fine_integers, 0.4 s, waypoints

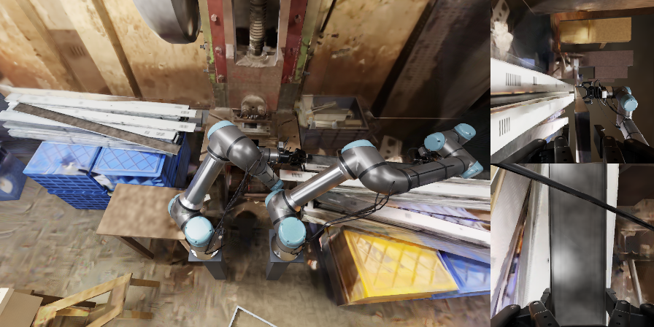R 374 -917 136, 0 10 -99, 100 -2 0, 69. L 396 -331 192, -4 -99 -11, -1 -11 99, 35. Camera -330 -10 1208, 57 1 -82, 1 -100 -1
37397,-91669,13647,-21958,-21447,-1094,6885,39650,-33057,19157,16764,-362,-316,3474

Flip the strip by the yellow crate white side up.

37409,-91686,13536,-21967,-21458,-1084,2908,39639,-33791,18993,16772,-355,-324,4
